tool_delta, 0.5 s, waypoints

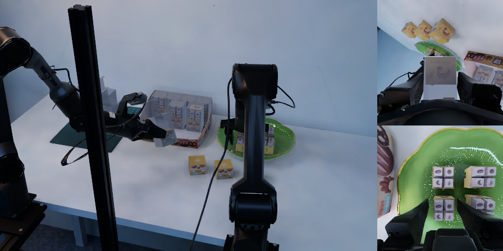R 171 775 1186, 5 96 28, 98 0 -18, 61. L -88 671 1062, 84 44 30, -51 49 71, 47. Camera 803, 0 52 86, 100 0 0

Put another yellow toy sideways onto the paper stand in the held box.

R508500499500503500480 L500500500500500500490
